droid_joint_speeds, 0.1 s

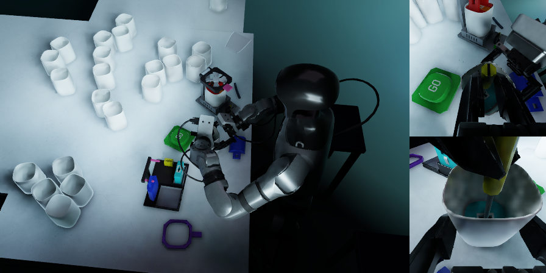R joints -11 -38 31 -13 30 15 10, 280 -54 43, 63 65 -42, 71 -70 0, 72. L joints -51 39 -43 -7 -35 37 -34, 289 -49 106, 15 -85 -50, -98 -18 0, 16. Camera 58 608 1090, 20 -53 -83, -94 -35 0

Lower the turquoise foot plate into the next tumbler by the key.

[0.23, 0.48, 0.09, -0.35, -0.13, 0.37, -1.01, 0.26, 0.26, -0.15, 0.23, -0.40, -0.19, 0.44, 0.73, 0.99]
